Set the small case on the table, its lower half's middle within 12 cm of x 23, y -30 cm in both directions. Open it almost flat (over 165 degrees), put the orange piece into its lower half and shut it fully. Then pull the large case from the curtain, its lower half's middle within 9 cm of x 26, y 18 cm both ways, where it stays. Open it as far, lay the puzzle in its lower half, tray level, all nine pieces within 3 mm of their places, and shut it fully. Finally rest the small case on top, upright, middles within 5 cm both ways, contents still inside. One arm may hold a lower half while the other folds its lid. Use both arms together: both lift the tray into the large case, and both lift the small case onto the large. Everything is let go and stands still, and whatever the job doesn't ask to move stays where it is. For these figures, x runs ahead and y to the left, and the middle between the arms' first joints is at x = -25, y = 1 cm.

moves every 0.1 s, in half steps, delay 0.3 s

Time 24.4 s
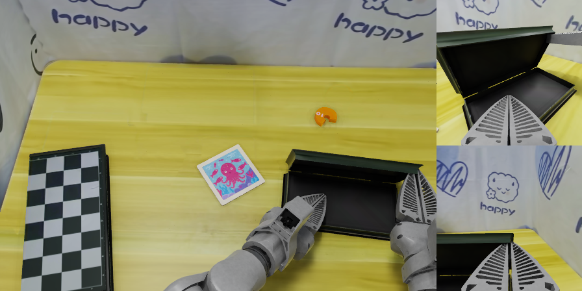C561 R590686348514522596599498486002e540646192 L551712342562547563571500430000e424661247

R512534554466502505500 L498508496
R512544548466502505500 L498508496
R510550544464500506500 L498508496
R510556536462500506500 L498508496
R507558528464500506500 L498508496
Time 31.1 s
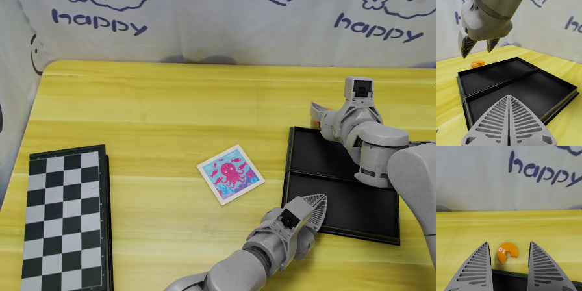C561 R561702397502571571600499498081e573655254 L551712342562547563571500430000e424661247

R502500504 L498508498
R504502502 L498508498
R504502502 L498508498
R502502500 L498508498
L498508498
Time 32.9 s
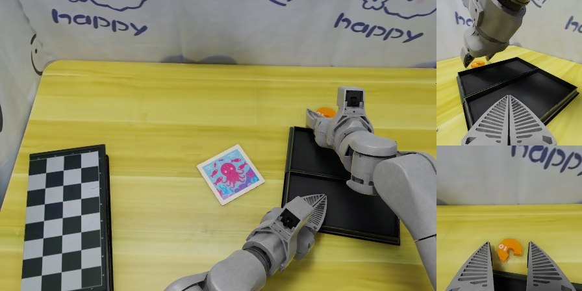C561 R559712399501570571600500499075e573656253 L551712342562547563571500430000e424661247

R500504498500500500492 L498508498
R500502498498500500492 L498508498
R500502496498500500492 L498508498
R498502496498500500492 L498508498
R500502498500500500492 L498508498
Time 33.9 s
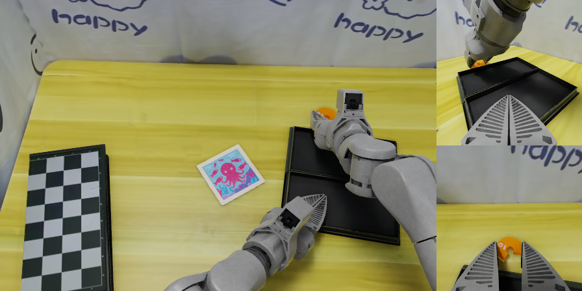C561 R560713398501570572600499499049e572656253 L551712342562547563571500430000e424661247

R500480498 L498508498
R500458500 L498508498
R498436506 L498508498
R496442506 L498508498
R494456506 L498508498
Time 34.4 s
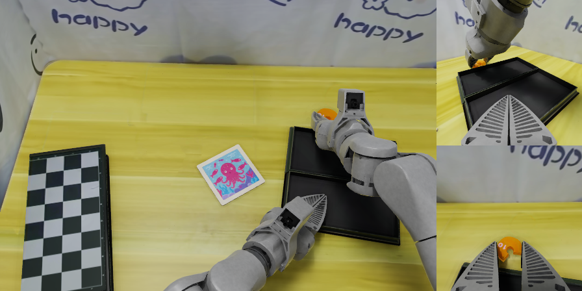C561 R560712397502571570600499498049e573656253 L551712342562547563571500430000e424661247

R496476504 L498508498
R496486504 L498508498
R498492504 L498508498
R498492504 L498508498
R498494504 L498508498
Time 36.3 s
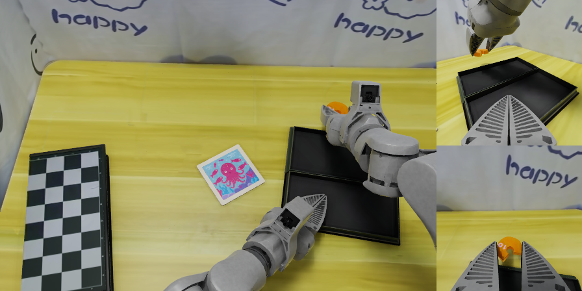C561 R563700392502570572600500498049e575655249 L551712342562547563571500430000e424661247

R519512425 L498508498
R519512423 L498508498
R515514423 L498508498
R511516421 L498508498
R507514422e498478414 L498508498
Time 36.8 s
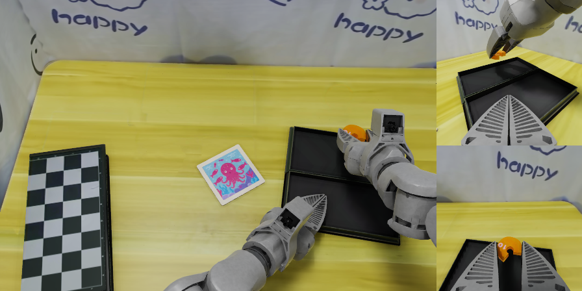C561 R570700376502570572600499498049e581653232 L551712342562547563571500430000e424661247

R504514420e492476412 L498508498
R500514420 L496508498
R500514420 L498508498
R503518422 L498508498
R503520424 L496508498
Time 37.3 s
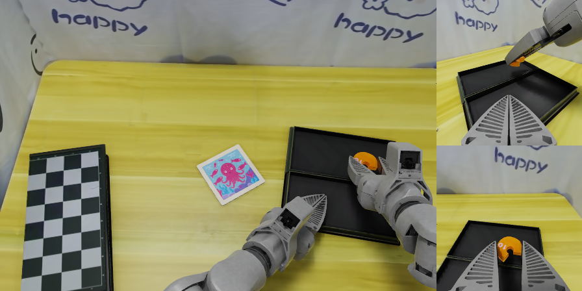C561 R572701359501570572600500498049e582648213 L551712342562547563571500430000e424661247

R502518448 L498508498
R500522460 L498508498
R503522466 L496508498
R500524464 L498508498
R501528472 L498508498
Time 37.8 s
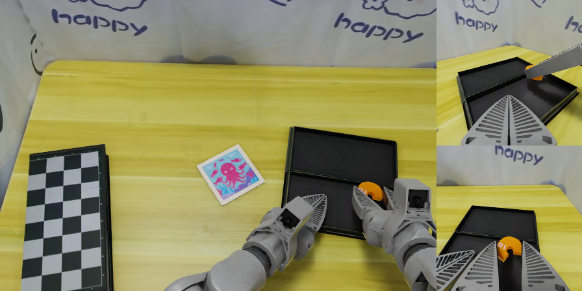C561 R573703344501570571600500498049e581640197 L551712342562547563571500430000e424661247

R501530482 L496508498
R501526488 L498508498
R502520490 L498508498
R502514492 L496508498
R500514494 L498508498
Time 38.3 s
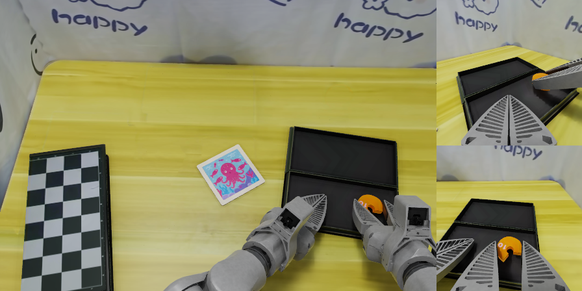C561 R573708339501570571600500498049e580636192 L551712342562547563571500430000e424661247

R500516496 L498508498
R500516496 L496508498
R502512498 L498508498
R500510500 L498508498
R500508500 L498508498
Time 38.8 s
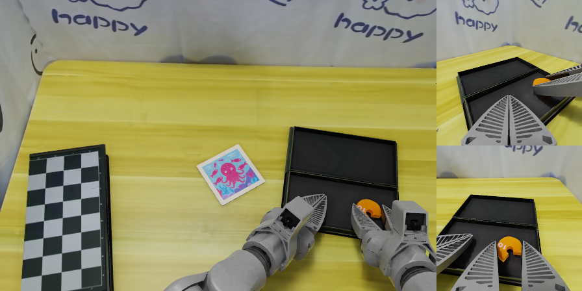C561 R573711338501570571600500498049e580636191 L551712342562547563571500430000e424661247

R500504500 L498508498
L498508498
L498508498
L498508498
L498508498
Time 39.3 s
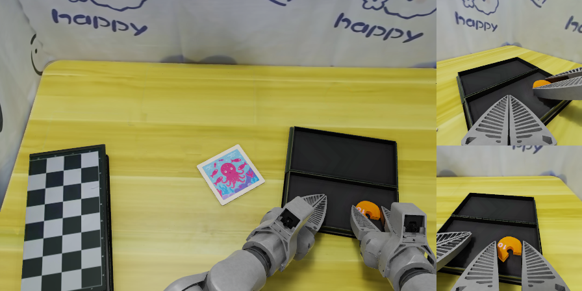C561 R573712338501571571600500498049e580636191 L551712342562547563571500430000e424661247

L498508498
L496508498
L498508498
R500502500502500500515 L498508498
R500502500502500500515 L496508498
R500502498500500500511 L498508498
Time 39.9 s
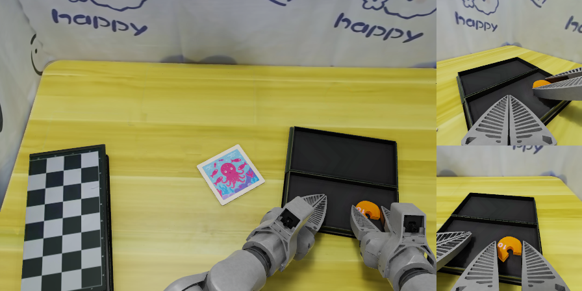C561 R573712338501570571600500498049e580636191 L551712342562547563571500430000e424661247

L498508498
L496508498
L498508498
L498508498
R502488500 L496508498
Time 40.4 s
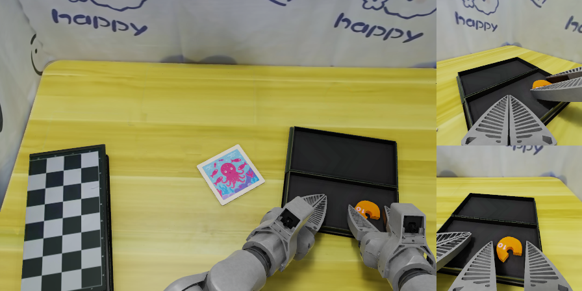C561 R573713338501570572600499499062e580636191 L551712342562547563571500430000e424661247

R502476500 L498508498
R507464514498502502500 L498508498
R513460523496504502500 L496508498
R524468545496506500495 L498508498
R531480559496506500495 L498508498
R539486568494506500494 L496508498
R541488570494508500494 L498508498
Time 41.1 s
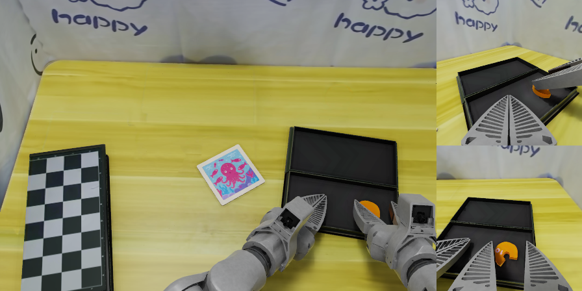C561 R575708340502572569600500497062e581638195 L551712342562547563571500430000e424661247

R541486574496508500495 L498508498
R539488572496506500494 L496508498
R535490567494506500494 L498508498
R531488561496506500494 L498508498
R524486551498504502494 L496508498
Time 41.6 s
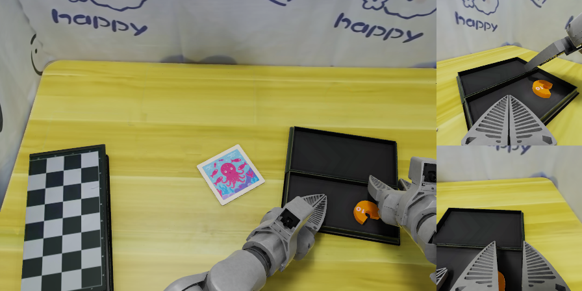C561 R584707353506577564600500491050e583648214 L551712342562547563571500430000e424661247

R520490541498504502494 L498508498
R515492533498504500494e526490541 L498508498
R511492530498502500494e529484533 L498508498
R519490525500502498494 L498508498
R513492521500502500494 L496508498
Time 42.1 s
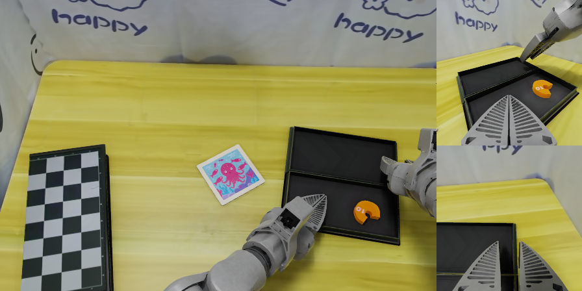C561 R591707363508580559599500486038e584651231 L551712342562547563571500430000e424661247

R505494516500502502494 L498508498
R505494516500502502494e519488515 L498508498
R505496514498502500494e521486515 L496508498
R513492517500502498495 L498508498
R509492518 L498508498
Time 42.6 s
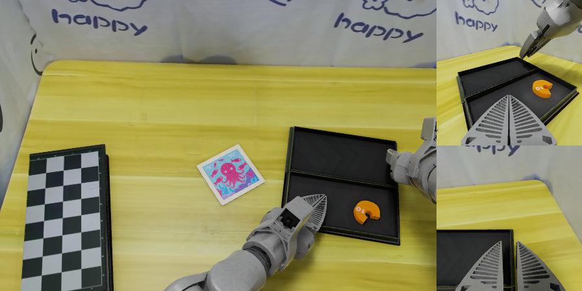C561 R593707367509581558599500485026e588649236 L551712342562547563571500430000e424661247

R503494512 L496508498
R502494508 L498508498
R502494508 L498508498
R500494506 L496508498
R500494506 L498508498
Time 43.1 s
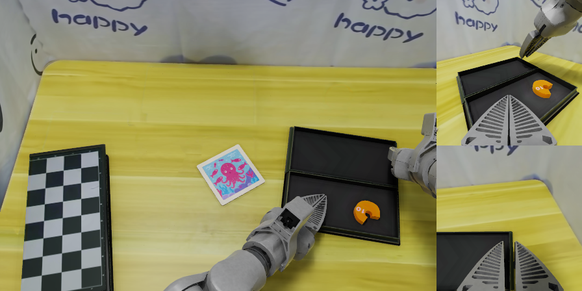C561 R594707369509581557599500484020e590647238 L551712342562547563571500430000e424661247

R500496504 L498508498
R500498504 L496508498
L498508498
L498508498
L496508498
L498508498
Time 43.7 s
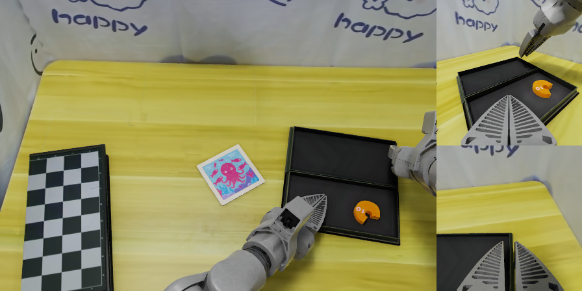C561 R595706370509581558599500484020e590647239 L551712342562547563571500430000e424661247

R500504504 L498508498
R500506506 L498508498
R502514508 L498508498
R502524510 L496508498
R502528506500500500495 L498508498
R502526502500500500495e506496498 L498508498
R502516500500500500495 L496508498
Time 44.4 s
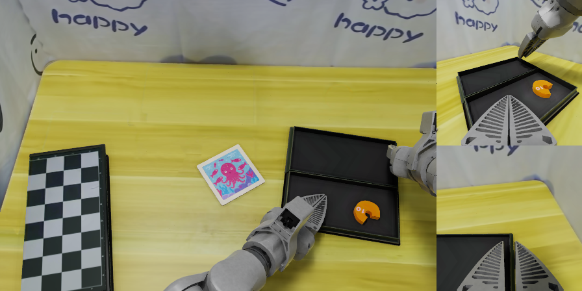C561 R594708371509581558599500484020e590648239 L551712342562547563571500430000e424661247

R504510498 L498508498
R502508496498500500495 L498508498
R500506494498500500495 L496508498
R500504496498500500495 L498508498
R498502496 L498508498
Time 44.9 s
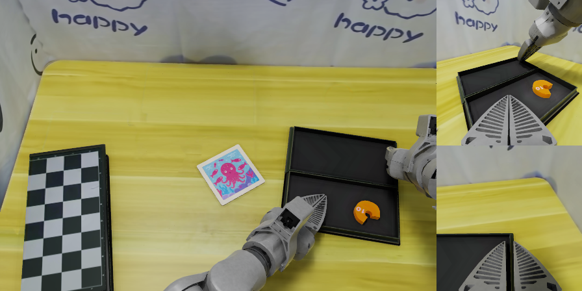C561 R595712372509581558599500484011e591647239 L551712342562547563571500430000e424661247

R498502498 L496508498
R498502498 L496508498
L498508498
R498492498506500500500 L498508498
R498484498510500500500 L496508498
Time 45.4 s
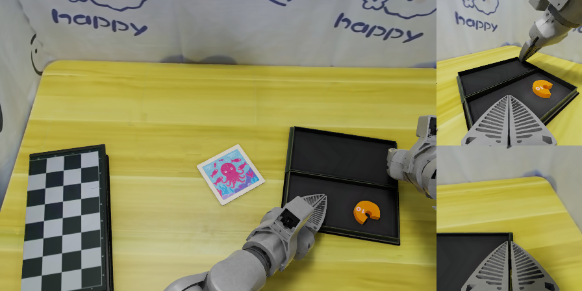C561 R595713372509581558599500484002e591647238 L551712342562547563571500430000e424661247

R498466494522500497500 L496508498
R496450490530500495500 L498508498
R495446478534500495500 L498508496
R495446470534500495500 L498508496
R492450460534500495500 L498508496
R492452454534500495500 L498508496
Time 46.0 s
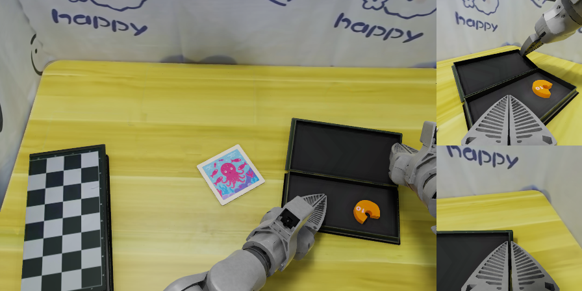C561 R595704371511571570599500484002e590646226 L551712342562547563571500430000e424661247

R490458446534500495500 L498508496
R489464442534500495500 L498508496
R489472438532502495500 L498508496
R489480434530502495500 L498508496
R489488436530500497500 L498508496
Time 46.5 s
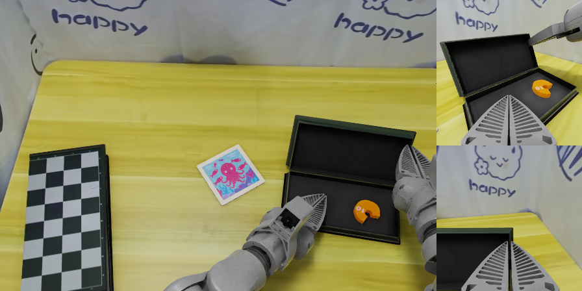C561 R593692362514546587599498485002e583640200 L551712342562547563571500430000e424661247

R490494444526500497500 L498508496
R494496458520500497500e453504478 L498508496
R493498468516500497500e459508488 L498508496
R493498472514500497500 L498508496
R493498478514498497500 L498508496
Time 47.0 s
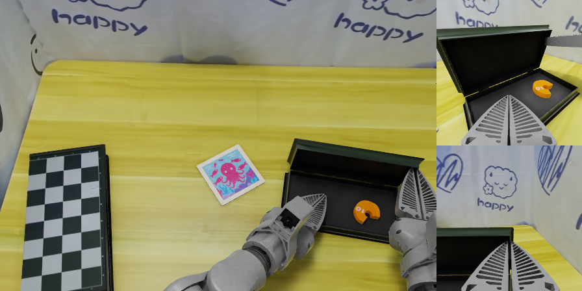C561 R591688347517524596599498483002e572637186 L551712342562547563571500430000e424661247

R493496484512498497500 L498508496
R495494488510500498500 L498508496
R496494492508500498500 L498508498
R496494494508498498500 L498508498
R494494494508498498500 L496508498
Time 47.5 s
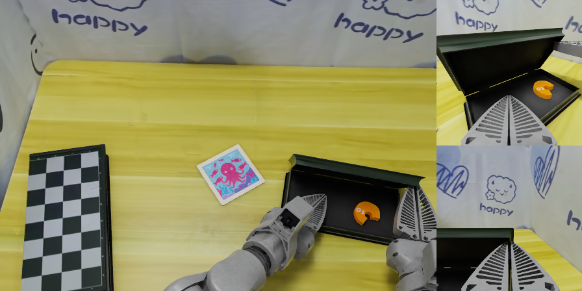C561 R590690341517514598599498483002e565638185 L551712342562547563571500430000e424661247

R494494492508500498500 L496508498
R494494492506500498500 L496508498
R496492496 L496508498
R496492500 L496508498
R496492502 L496508498
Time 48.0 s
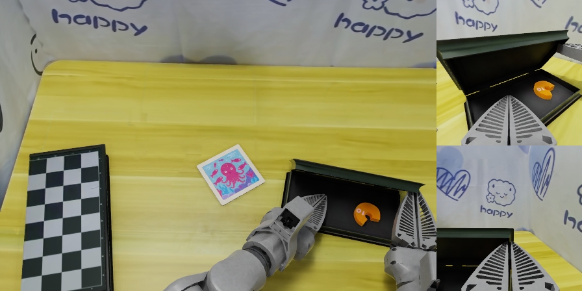C561 R589690338518510598598498483002e562640186 L551712342562547562571500430000e424661247

R496490502 L496508498
R496490502 L496508498
R496492502 L496508498
R496492502 L496508498
R496492502 L496508498
R496494502502498500518 L496508498
R496494502502498500518 L496508498
R498500500500500500512 L496508498
R502504498 L496508498
R502506498 L496508498
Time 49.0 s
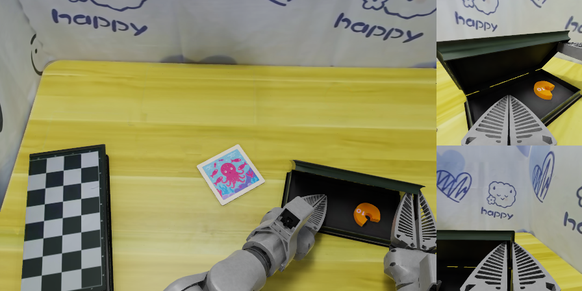C561 R589689338517508598599498483012e562640186 L551712342562547562571500430000e424661247

R502504498 L496508498
R502504500 L496508498
R502504494 L498506498
R499504488496502502500 L498504498
R499510476488504503500 L498494500
R499514468484506503500 L498484500498498502500
R496520462478506505500 L489472486
R494526460472504507500 L485462475
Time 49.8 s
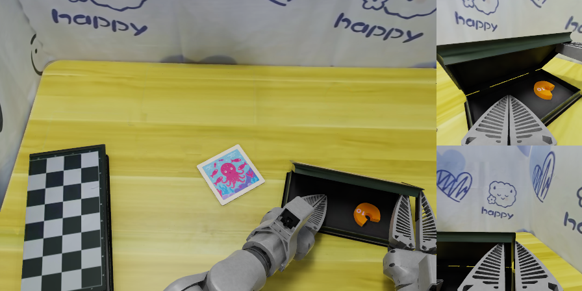C561 R588689337517510598598498483018e562639185 L551712342562547562571500429000e424661247

R494532458466502507500 L472464461
R492538458462500508500 L462468452
R488540460460500510500 L458470448502498500500
R486542465460498510500 L456470448
R487540471468498507500 L452470462504496502506
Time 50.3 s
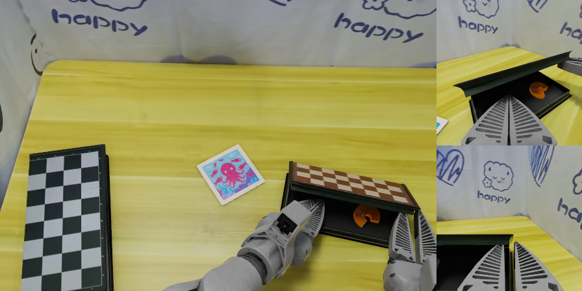C561 R588696329520532593598498479018e565628176 L547706335562549562571499430000e420660242

R489538472476498505500e512492499 L447470478506492504506
R493528476486500503500 L442468501512488505509
R493520476494500502500 L439468515516486507508
R493512472 L437464523518486507509
R493508470 L439462525518486507507
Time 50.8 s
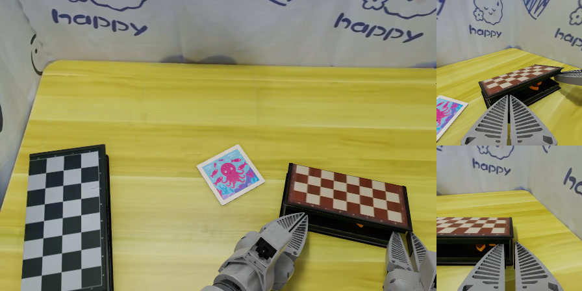C561 R586706322517556581598499480018e571621173 L535700326558548566574503433002e411657231

R495504470 L437460527518486507510e485488471
R495504470 L437460527518486507507e487488471
R495504476 L439462523518484505509
R495504482 L439462523518484505507
R498502490 L439462525518486507509
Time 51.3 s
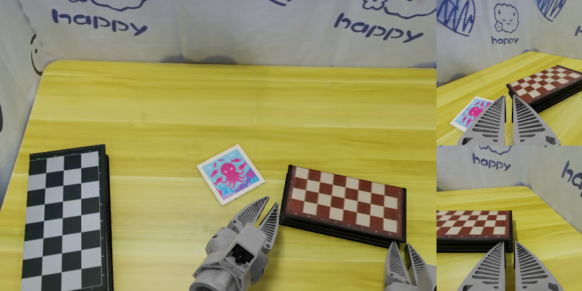C561 R584708316517558580598499480018e570618171 L519693332545542579581519444014e406654226

R498502494 L437460527518486507507
L439458527518486507509
L439460525518486507507
L439460525517488511510
L439462525517492513507
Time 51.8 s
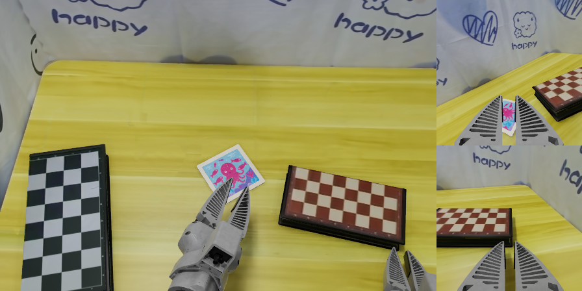C561 R584708314517558580598499480018e569616169 L504686338532532589585532458027e402651222

L439462527513498521512
L441462527509504530509
L441462529505508534513
L439460531505510534510
L439458531508510536514
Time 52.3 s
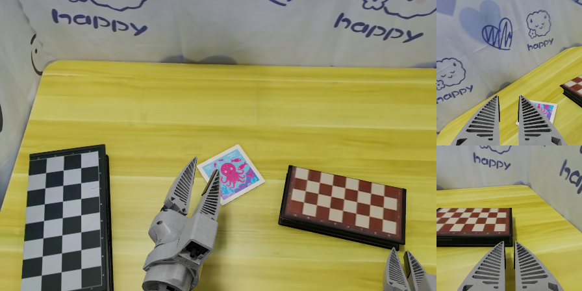C561 R584708314517558580598499480018e569616169 L488679344522525594582548468041e396647223

L441460529508510536509e447462534
L441462531506510536513e449456534
L443462529505510534509
L447464526505510534513
L455466522505508530509
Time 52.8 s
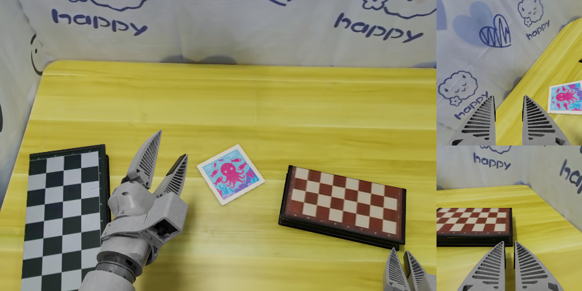C561 R584708313517558580598499480018e569616169 L473672351522528593560572464060e383639231

L467472517505506522506
L475474515505506518510
L479480513505506516509
L482484509503504514506
L486488505500504510500
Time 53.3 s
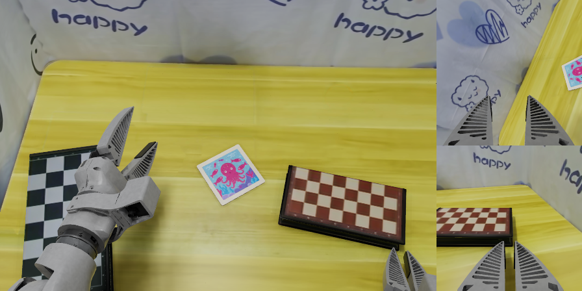C561 R584708313517558580598499480018e569616169 L461666357520531593538585464075e373627239

L488484507502504508500
L496494502500504506500
L502494500e498494496
L500490502502504504500e498494494
L500490502
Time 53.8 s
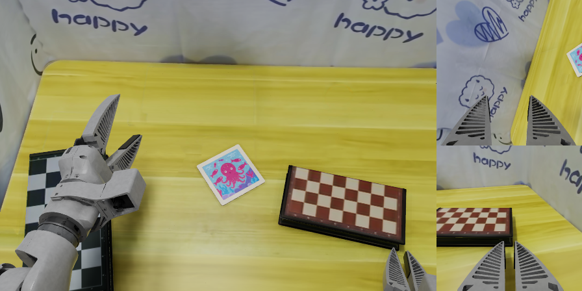C561 R584708313517558580598499480018e569616169 L455663359519531593528589464081e369620242

L500492502500504504500
L502496500
L504498498
L506498498
L508496498
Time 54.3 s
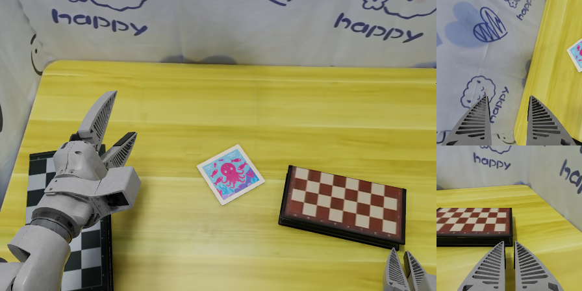C561 R584708313517558580598499480018e569616169 L453662360519532593524590464081e368617241

L508496500
L508496498
L506498498
L506498498
L504500500
hold
